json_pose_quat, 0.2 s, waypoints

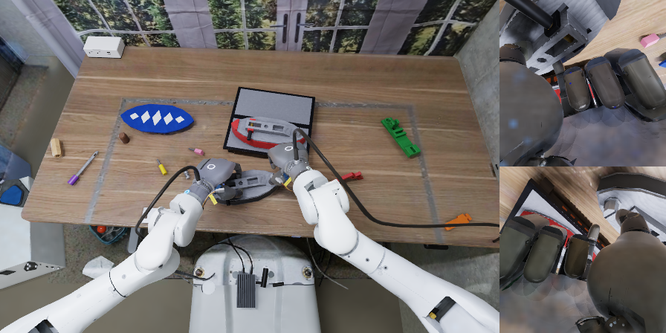R 461 -68 83, 1 1 -100, -99 13 0, 28, tips -67 -145 227, -65 -182 227, -31 -144 132, -12 -150 120, 3 -158 114. L 437 36 58, 4 -27 -96, 99 13 0, 28, tips -67 146 221, -66 184 222, -29 146 128, -12 151 120, 5 160 111. Camera 121 -9 855, 42 1 -91, 0 -100 -2
{"right": {"position": [0.461, -0.068, 0.083], "rotation": [0.004, -0.661, 0.751, 0.001], "gripper": 0.028, "thumb": [-0.067, -0.145, 0.227], "index": [-0.065, -0.182, 0.227], "middle": [-0.031, -0.144, 0.132], "ring": [-0.012, -0.150, 0.120], "little": [0.003, -0.158, 0.114]}, "left": {"position": [0.437, 0.036, 0.058], "rotation": [0.102, 0.652, 0.746, -0.090], "gripper": 0.028, "thumb": [-0.067, 0.146, 0.221], "index": [-0.066, 0.184, 0.222], "middle": [-0.029, 0.146, 0.128], "ring": [-0.012, 0.151, 0.120], "little": [0.005, 0.160, 0.111]}}

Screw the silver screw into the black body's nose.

{"right": {"position": [0.462, -0.068, 0.095], "rotation": [0.006, -0.661, 0.750, 0.000], "gripper": 0.030}, "left": {"position": [0.439, 0.037, 0.058], "rotation": [0.098, 0.684, 0.717, -0.094], "gripper": 0.000, "ring": [-0.012, 0.151, 0.121]}}
